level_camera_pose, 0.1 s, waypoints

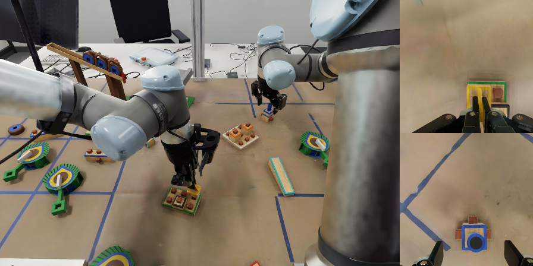R 266 523 732, 20 97 17, 64 1 -77, 73. L -26 508 361, 16 99 -6, -30 -1 -95, 6. Camera 587, 0 67 75, 100 1 0
R566631433520597517564501423073 L494627340516599494470499405006

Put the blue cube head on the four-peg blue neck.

R568640434520597517564500423074 L494627340517598495471500404000
